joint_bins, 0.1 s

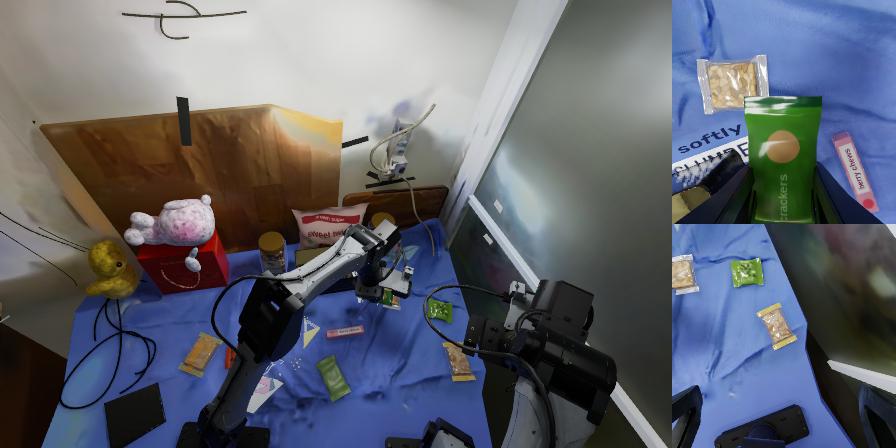R joints -28 54 83 -90 0 -10, 149 -307 305, 43 -21 -88, -32 -94 7, 98. L joints -41 126 116 -68 10 59, 343 -104 126, 4 -27 -96, -98 18 -9, 36. Camera -84 5 864, 67 1 -74, 6 -100 3

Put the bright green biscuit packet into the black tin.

128 128 128 128 128 128 255 137 128 130 132 123 124 92
